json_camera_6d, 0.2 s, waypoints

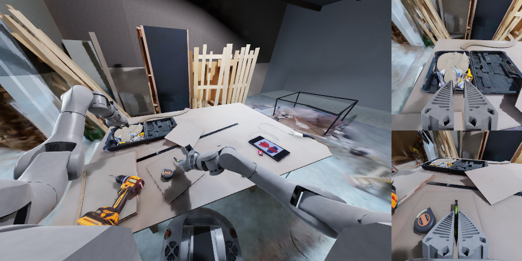R -103 206 712, -51 25 82, 74 -37 57, 8. L -518 -27 795, -25 29 92, 92 -22 32, 33. Base. Camera 612, -1 -84 -55
{"right": {"position": [-0.103, 0.206, 0.712], "rotation": [-0.442, -0.897, -0.006, 0.738, -0.367, 0.566], "gripper": 0.008}, "left": {"position": [-0.518, -0.027, 0.795], "rotation": [-0.297, -0.931, 0.211, 0.921, -0.222, 0.319], "gripper": 0.033}, "base": [0.000, 0.000, 0.000]}

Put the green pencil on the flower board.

{"right": {"position": [-0.103, 0.207, 0.716], "rotation": [-0.441, -0.898, -0.012, 0.741, -0.371, 0.560], "gripper": 0.002}, "left": {"position": [-0.518, -0.027, 0.795], "rotation": [-0.297, -0.931, 0.211, 0.921, -0.221, 0.320], "gripper": 0.034}, "base": [0.000, 0.000, -0.001]}
